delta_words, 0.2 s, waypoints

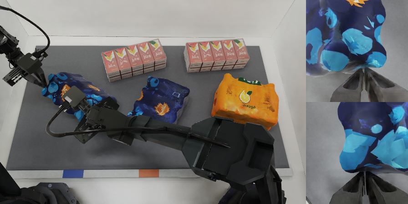R -185 719 263, -38 88 29, 61 0 79, 0. L -364 708 389, 38 87 -31, -60 -2 -80, 0. Camera 852, 1 91 42, 100 -1 0

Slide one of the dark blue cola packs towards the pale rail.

R right 38 up 24 away 62 tipaway 2 tipleft 2 L right 59 up 10 away 53 tipaway 6 cw 2 tipright 6
